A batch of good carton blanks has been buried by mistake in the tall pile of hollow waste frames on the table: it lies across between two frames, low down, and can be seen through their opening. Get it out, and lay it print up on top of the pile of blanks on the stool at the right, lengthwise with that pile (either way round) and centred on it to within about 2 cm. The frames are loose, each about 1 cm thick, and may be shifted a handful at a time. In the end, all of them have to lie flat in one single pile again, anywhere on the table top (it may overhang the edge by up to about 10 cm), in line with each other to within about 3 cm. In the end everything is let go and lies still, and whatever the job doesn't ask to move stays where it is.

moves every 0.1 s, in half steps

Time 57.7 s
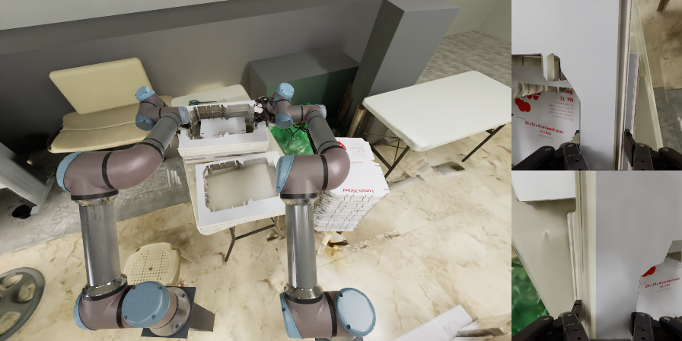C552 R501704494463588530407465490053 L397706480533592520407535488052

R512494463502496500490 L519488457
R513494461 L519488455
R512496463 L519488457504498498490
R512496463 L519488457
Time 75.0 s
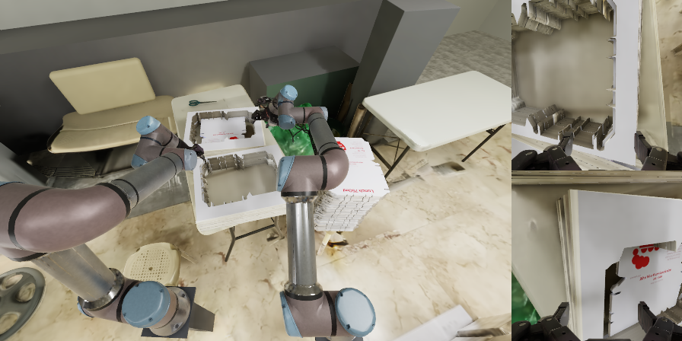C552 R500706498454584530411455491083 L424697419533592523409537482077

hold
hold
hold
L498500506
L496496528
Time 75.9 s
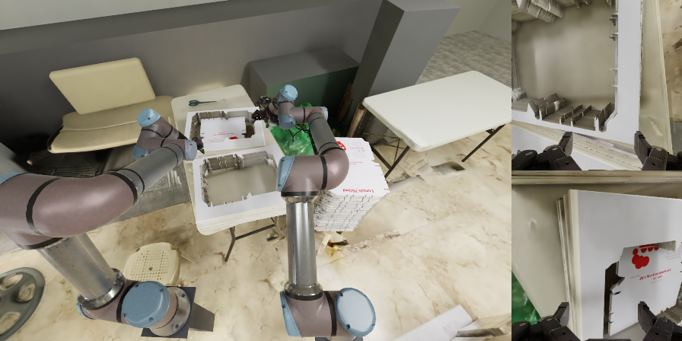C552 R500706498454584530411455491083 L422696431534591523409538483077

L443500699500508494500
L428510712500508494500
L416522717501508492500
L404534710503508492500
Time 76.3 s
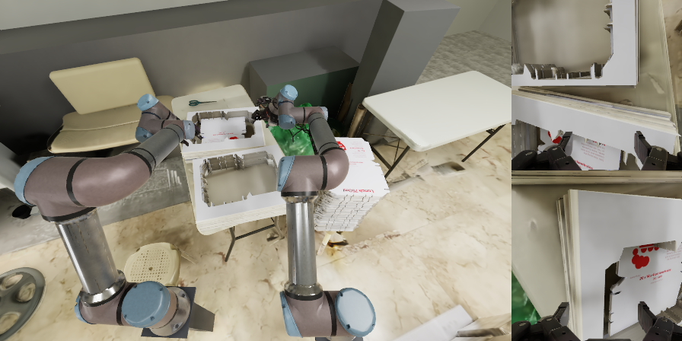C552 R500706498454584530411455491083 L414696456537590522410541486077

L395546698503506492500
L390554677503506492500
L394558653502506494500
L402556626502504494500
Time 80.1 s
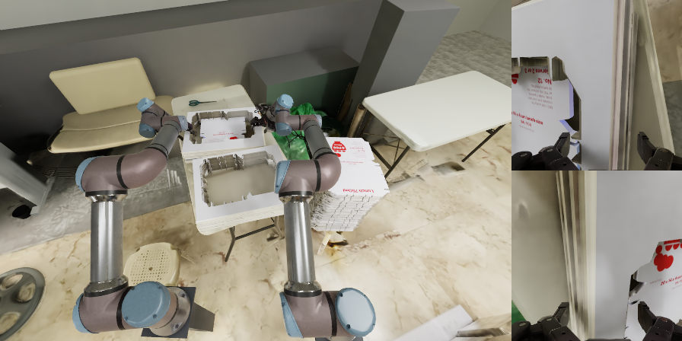C552 R497721504454584530411455491083 L393723492543588522412546490083

R496514504 L504510502
R496512502 L504508502
R494512502 L504508502
R494512502 L504508502
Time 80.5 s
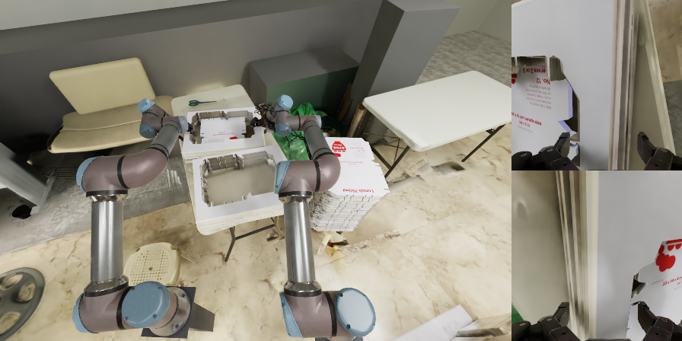C552 R497723504454584530411455491083 L393724492543588522412546490083

R494512502 L504510502
R496512502 L504510502
R496512502 L504510502
R496512504 L504510502
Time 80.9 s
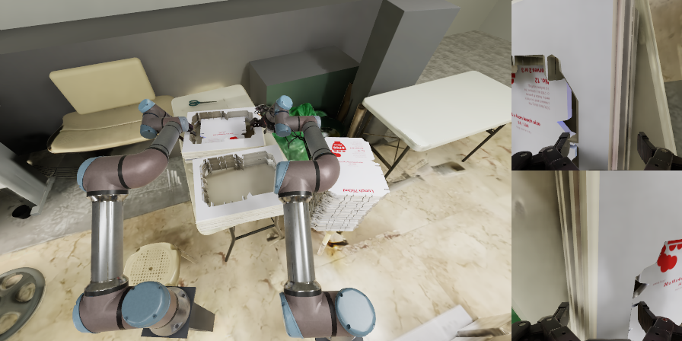C552 R496723505454584530411455491083 L394725492543588522412546490083

R496512504 L504510502
R496510502 L504508502
R496508502 L502506502
R496506500 L502504500
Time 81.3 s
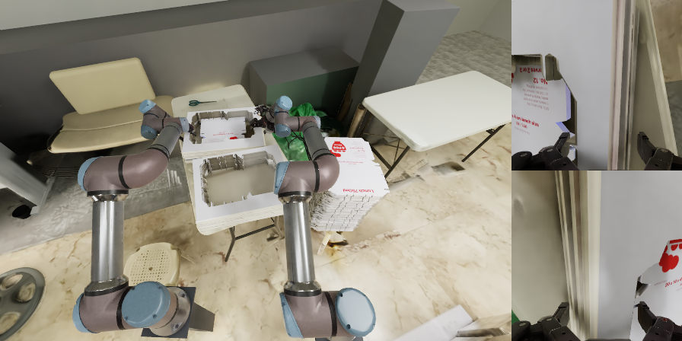C552 R496724505454584530411455491083 L394726492543588522412546490083

R496506500
R498506500
R498504500
hold
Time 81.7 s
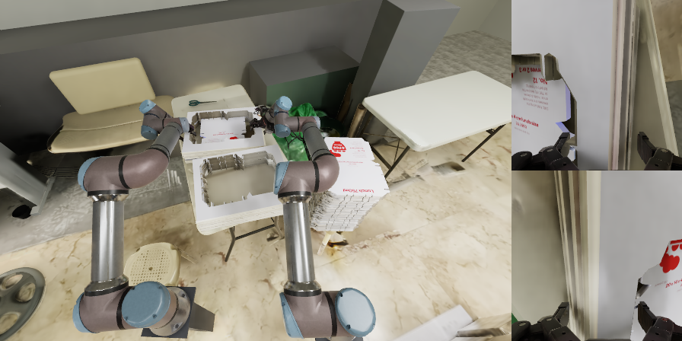C552 R496725505454584530411455491083 L394726492543588522412546490083

hold
hold
R500500500500500500460 L500498500500500500460
R500500500500500500460 L500498500500500500460
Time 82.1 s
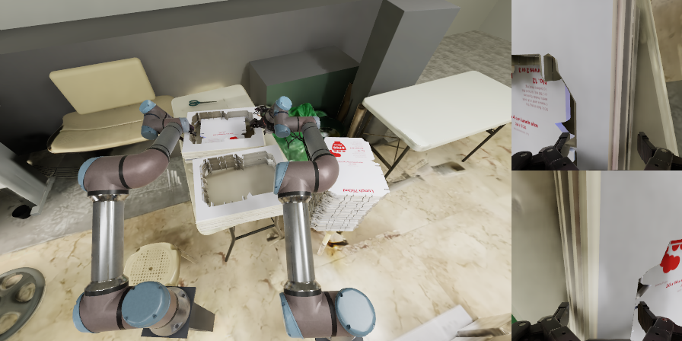C552 R496725505454584530411455491083 L394727492543588522412546490083

R500500500498500500460 L500498502500500500460
L500496502
R498500498498500502460 L500498502500500500460
R496500498500500502460 L506496502500500500460
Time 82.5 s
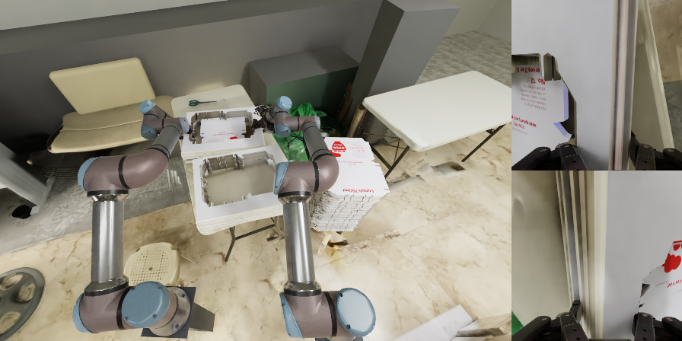C552 R496725505455584530411455491057 L393727492542588522411545490058

R496500498500500502460 L506496502500500500460
R496500498500500502460 L506498502500500500460
R496488498 L506486500500500500460
R496476498 L506476500
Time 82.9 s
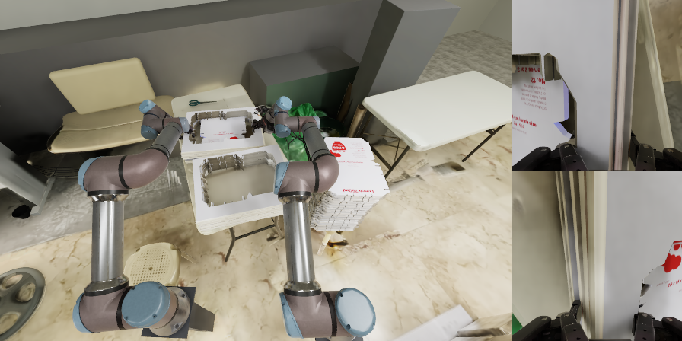C552 R496725505455584530411455491056 L393726492542588522411545490058

R496464498 L506466500
R496454500 L506454500
R496446502 L506446502
R496438504 L506440504
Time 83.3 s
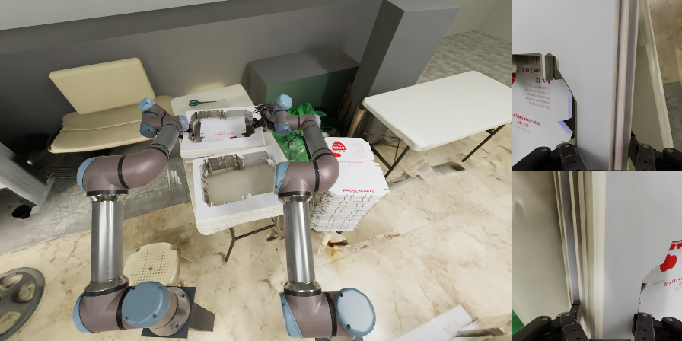C552 R496723505455584529411455492056 L393723492542588521411545489058

R496450502 L506452504
R496460502 L506464504
R496470502 L506474504
R496476502 L506480504
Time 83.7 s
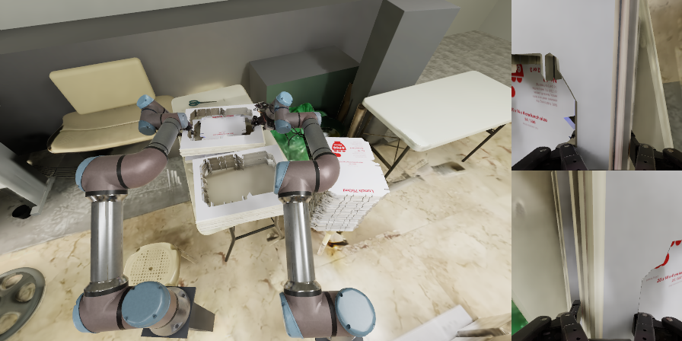C552 R496719505455584529411455492056 L393720492542588521411545489058

R496480502 L506484502
R496482502 L506486502
R496482502 L506486502
R496482502 L506488502
R496484502 L506488502
R496484502 L506488502
R496484502 L506488502
R496484502 L506488502
R496484502 L506488502
R496484500 L506488502
R496484500 L506490502
R496484500 L506490502
R496484502 L506490502
R496486502 L506490502
R496486502 L506490502
R496474502 L506478502
R496462502 L506466502
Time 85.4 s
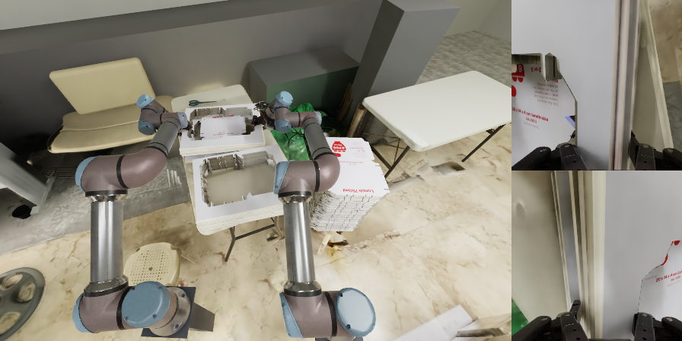C552 R496719505455584529411455492056 L393719492542588521411545489058

R496450502 L506454502
R496440502 L506444502
R496436502 L506440502
R496434502 L506438502
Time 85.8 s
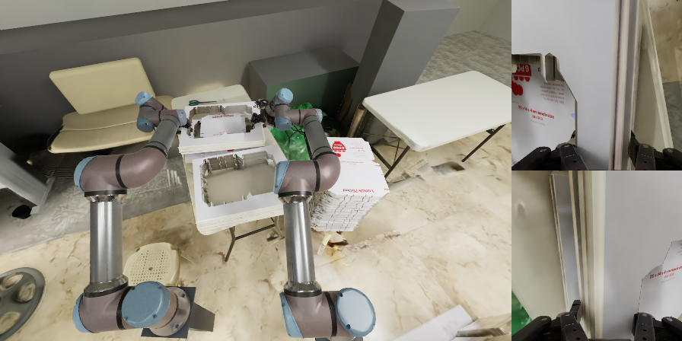C552 R496715505455584529411455492056 L393715492542588521411545489058

R498434498 L506440498
R499434492 L508440495
R501436490 L509442491
R503444482 L513448481
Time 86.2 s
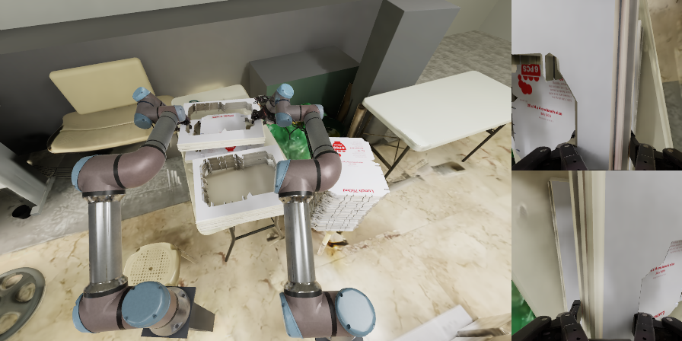C552 R497708504455584529411455492056 L394709491542588521411545489058

R506452474502498500490 L516456473
R508460468 L518466467
R510468465 L519472461
R510474463 L521478459
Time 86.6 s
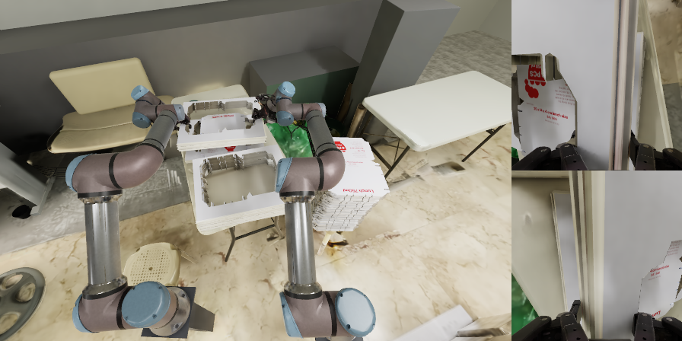C552 R498704501455584529411455491056 L395705487542588521411545489058

R511478461502496502490 L521484457
R511482461 L521488455502498498490
R511484459 L521490455
R511484459 L521492455
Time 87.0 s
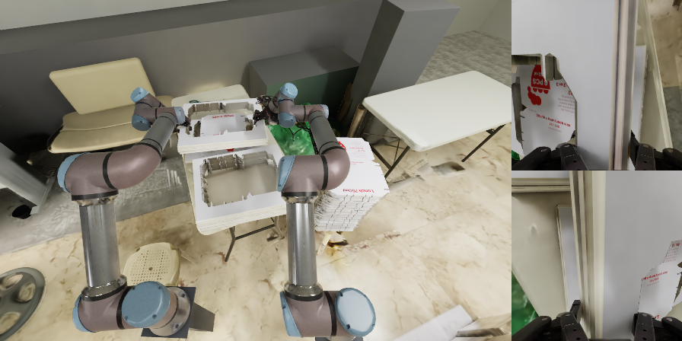C552 R500704496454584528411455491056 L397705482542588521411545489058

R511484459 L521492455
R513484459 L521492455
R513484459 L521492455
R513484459 L521492455
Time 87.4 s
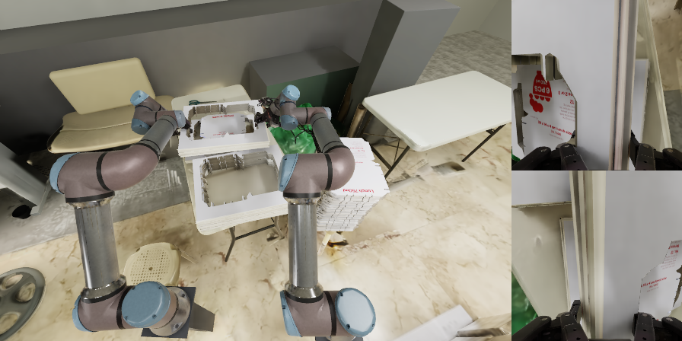C552 R501703491454584528411455490056 L399705477542588522412545488058

R513484459502498500490 L521492455
R511486461 L521492455502498500490
R511486461 L521492455
R511486461 L521492453
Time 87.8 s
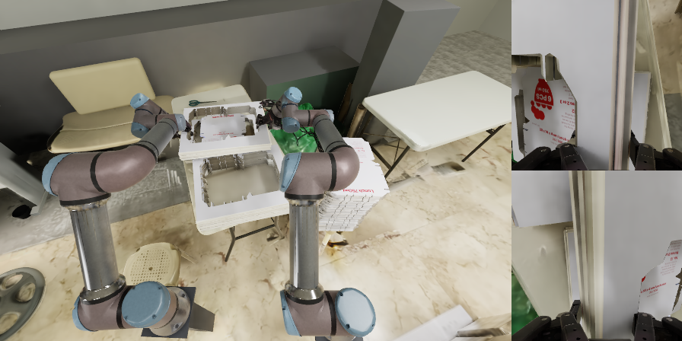C552 R503703486454585528411455490056 L401705471542588522412545488058

R513486459502496502490 L521492453
R513486459 L521492453
R513488459 L521492453
R511488459 L521492455
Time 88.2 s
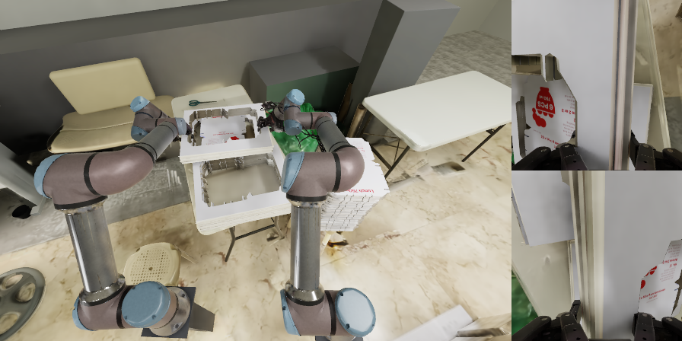C552 R505703481454584527411455489056 L403705465542588522412545487058

R511488459 L521492455
R511488459 L521492455502498500490
R511486459 L521492455
R511486459 L521492455
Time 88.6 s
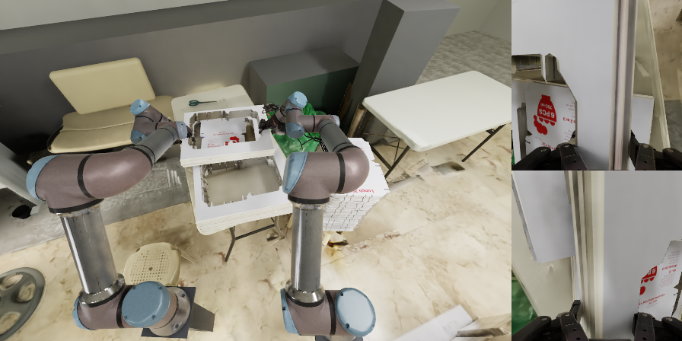C552 R507703476454584527411455489056 L405705460541588523412545487058

R511486459502498500490 L521492455
R511488459 L521492455
R511488459 L521494455
R511488459504496502490 L521494453
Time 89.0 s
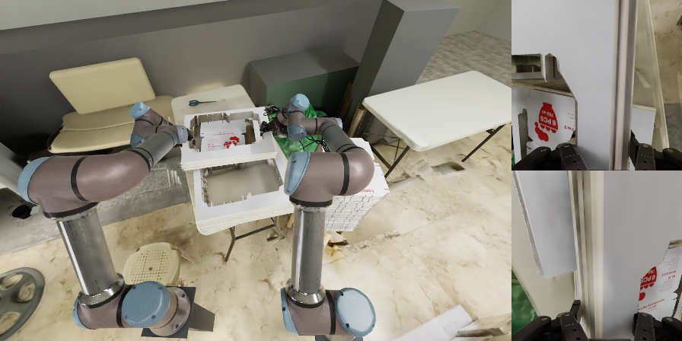C552 R509703471454585527411455488056 L407704454541588523412545486058

R511488459 L521494455502498498490
R511488459 L521492453
R511488459 L521492453
R511488459 L519492455
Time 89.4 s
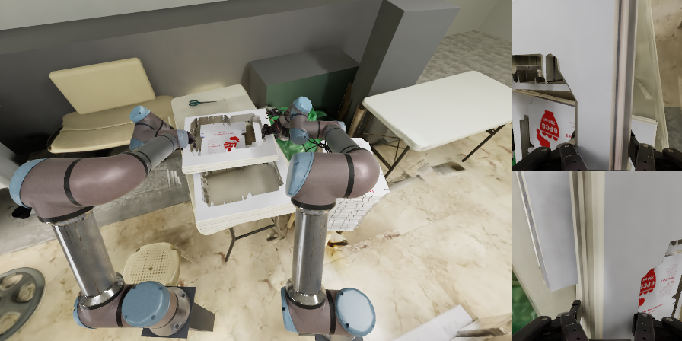C552 R511703466453584527412455487056 L409704449541588523412545486058

R511490459 L521492455
R511490459 L521492455
R511490459502498500490 L521494455
R513490459 L521494455
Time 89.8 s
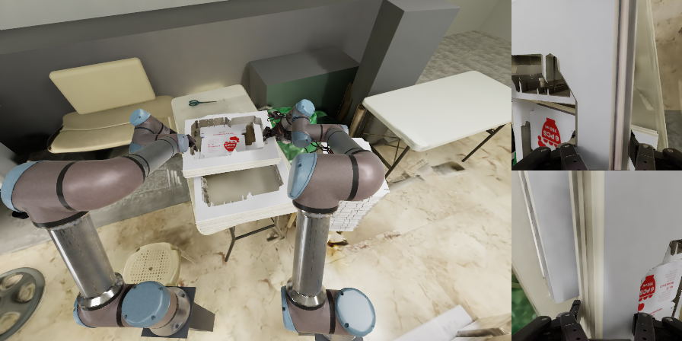C552 R512703461453584527412455487056 L411704443541588524412545485058

R513490459 L521494455502498500490
R513490459 L521492455
R511490459500498502490 L521492455
R511490459 L519492453
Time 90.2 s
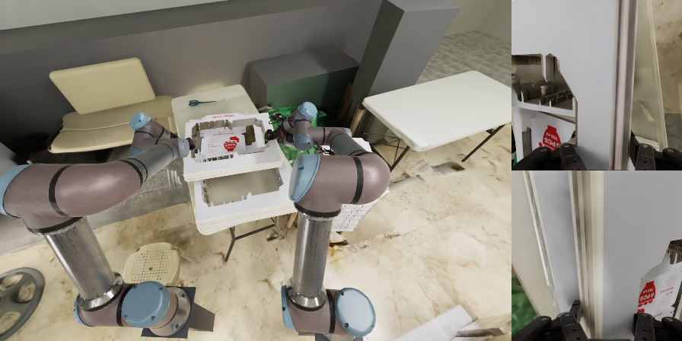C552 R514703456453584526412455486056 L413704438541588524412545485058

R511490459 L519494455
R511490459502496502490 L519494453
R511490459 L521494455
R511490459 L521494455500498498490
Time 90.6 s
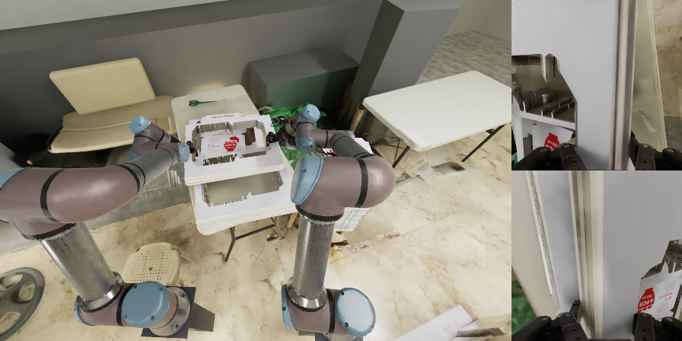C552 R516703451453584526412455486056 L414704432541588524412545484058

R513490459 L521494455
R511490459 L521494455
R511490459 L519494455
R511490459 L519494455
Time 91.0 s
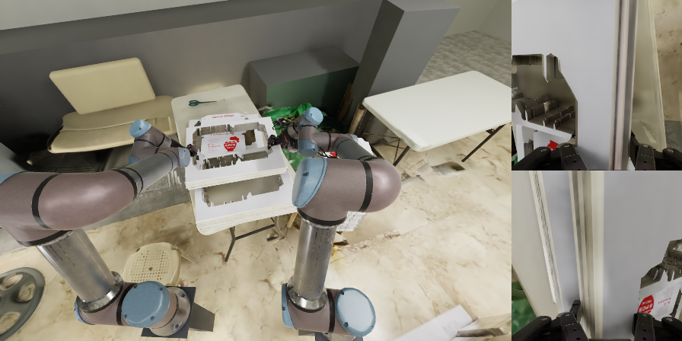C552 R518703447452584526412455485056 L416704426541588524412545483058

R511490459 L519494453
R511490459502498500490 L519494453
R513490459 L521494453502498500490
R513492459 L521494453
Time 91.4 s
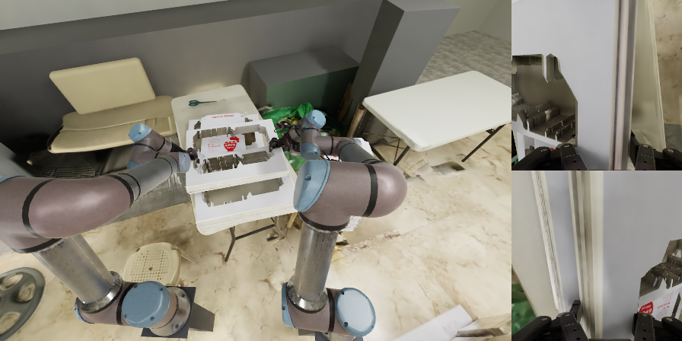C552 R520702442452584525412455484056 L418704421541588524412545483058

R513492459 L521494455
R511492459502498502490 L519494455
R511492459 L519494455
R511492459 L519494455
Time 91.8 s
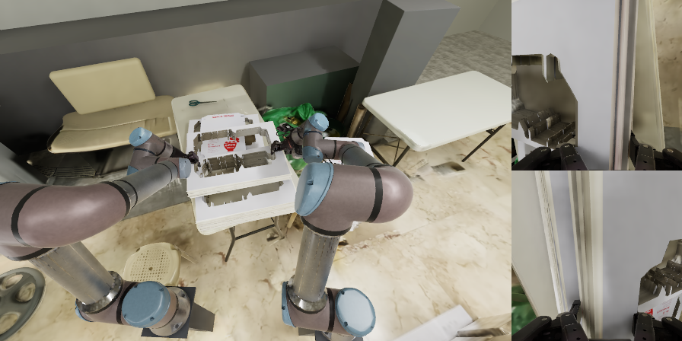C552 R521702437452584525412455484056 L420704415540588525412545482058

R511492459502496502490 L519494455
R511492459 L519494455502498498490
R511492459 L519494455
R511492459 L519496455
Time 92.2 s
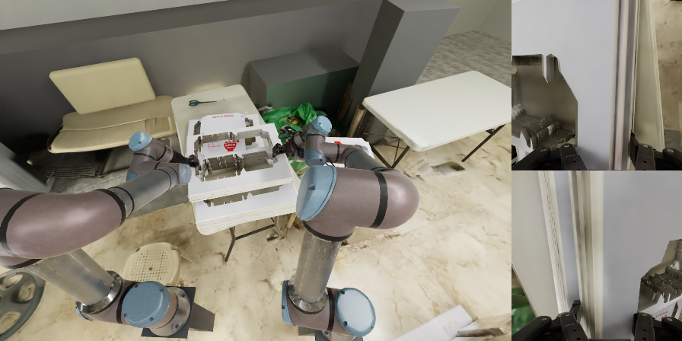C552 R523702432452584525412455483056 L422704410540588525413545482058

R513492457 L519496455
R513492459 L519494455
R513494457 L519494455
R513494459 L519494455
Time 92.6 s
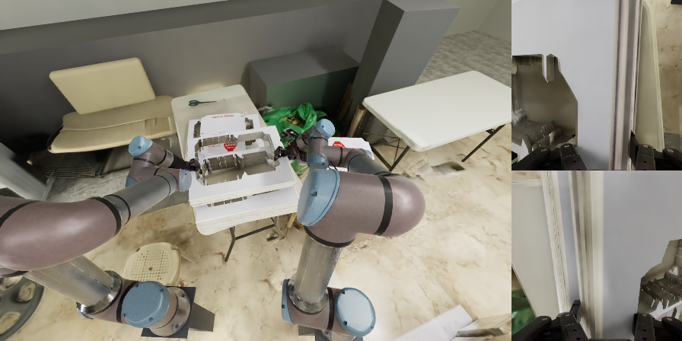C552 R525702427452584525413455482056 L424704404540588525413545481058

R513494459500498500490 L519496455
R508494468 L516496465
R508494468 L514496467502498500490
R508494470 L514496469
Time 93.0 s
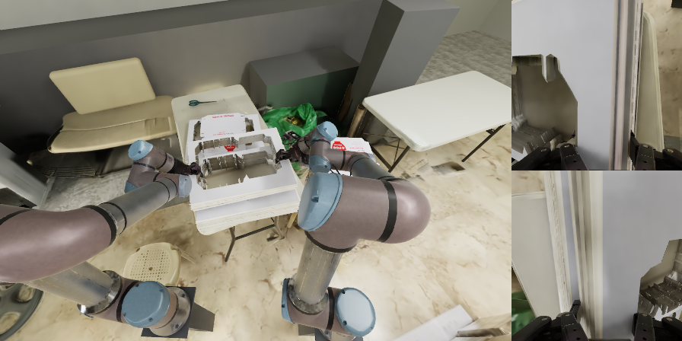C552 R527702423452584524413455482056 L426704399540588525413545481058

R508494470 L514494469
R508494470 L514494469
R506494476 L512494477
R505496478 L511496479
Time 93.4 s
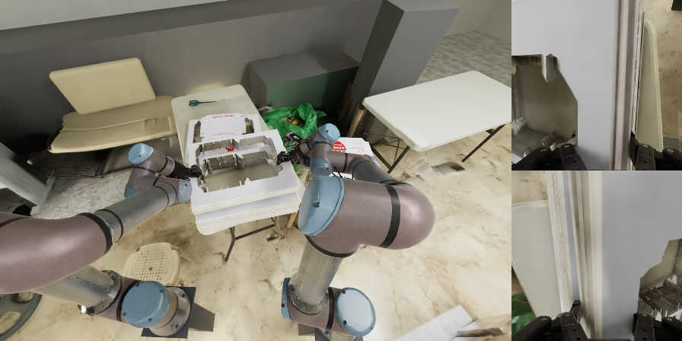C552 R528702419452584524412455482056 L427704396539588526413545481058

R503498480 L511498481
R503498480 L511498481
R503498480502498502490 L509498481
R503498480 L509498481
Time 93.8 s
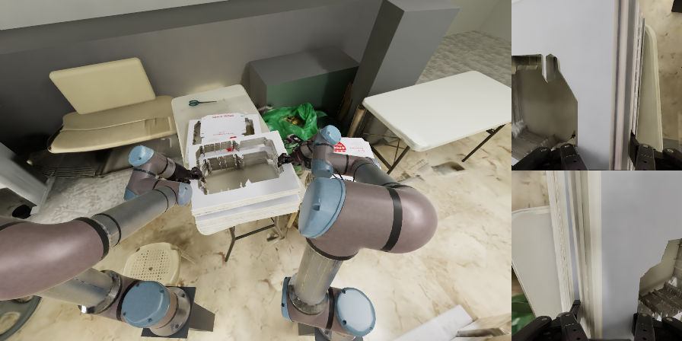C552 R529702417452584524412455482056 L428704393539588526413545480058

R503498482 L509498483
R503496484 L509498485
R501496488 L507498488
R501498492 L507500492
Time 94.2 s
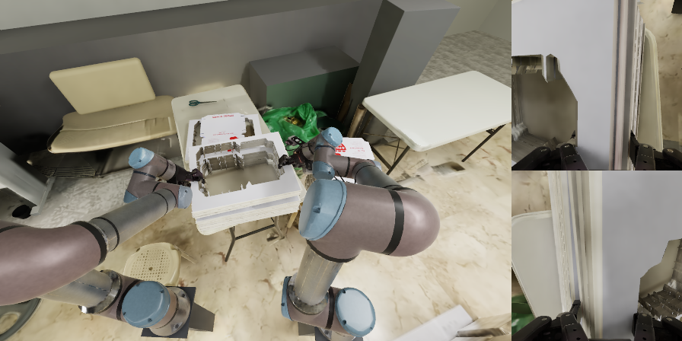C552 R529703415451584524413455481056 L429705391539588526413545481058

R498500494 L504502494
R498502496 L504504496
R498502496 L504504496
R498504496 L504504498
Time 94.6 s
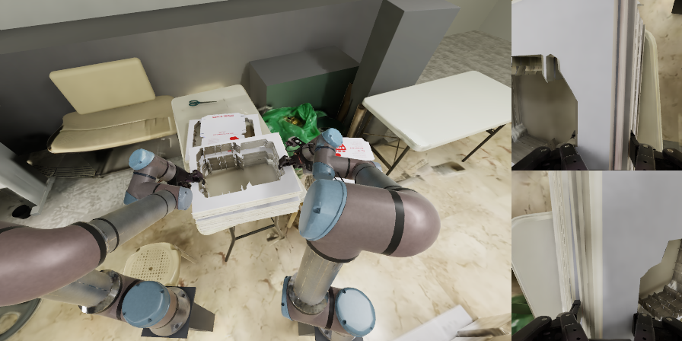C552 R529703415451584524413455481056 L429705390539588526413545481058

R498504496 L504504498
R498504498 L504506498
R498504498 L504506498
R498504498 L504506498
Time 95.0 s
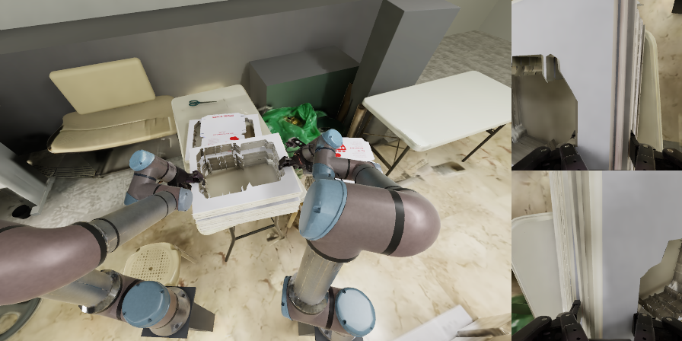C552 R530704414451584524413455481056 L429706390539588526413545481058

R498506498 L504506498
R498506496 L504506498
R498506496 L504506498
R498506496 L504506498
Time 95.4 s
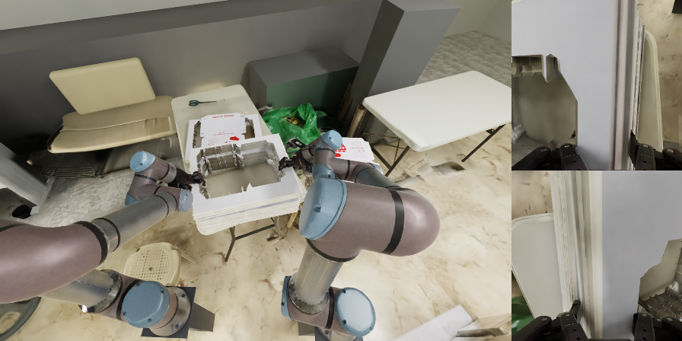C552 R530705414451584524413455481056 L429707390539588526413545481058

R498506496 L504506498
R498504498 L504504498
R496502498 L502502500
L502500500
